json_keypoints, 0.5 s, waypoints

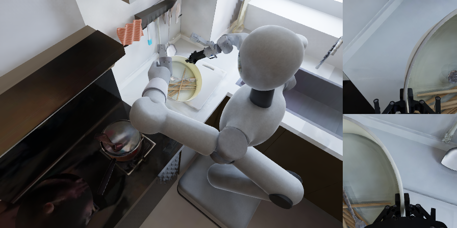R 506 -249 199, 72 29 -63, 42 -90 7, 6. L 548 -19 210, 49 -28 -82, -66 -74 -15, 4. Camera -33 571 1105, 34 -42 -84, -77 -63 0
{"right": {"points": [418.8, -284.2, 273.8, 500.2, -237.5, 197.9, 511.3, -261.3, 199.6]}, "left": {"points": [488.4, 14.4, 308.9, 539.8, -27.7, 208.2, 555.5, -10.2, 211.7]}}

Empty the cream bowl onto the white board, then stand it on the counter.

{"right": {"points": [426.1, -338.7, 274.9, 518.8, -296.8, 210.4, 526.9, -314.8, 213.5]}, "left": {"points": [487.0, -36.6, 310.7, 552.7, -79.7, 219.5, 565.4, -64.8, 223.7]}}
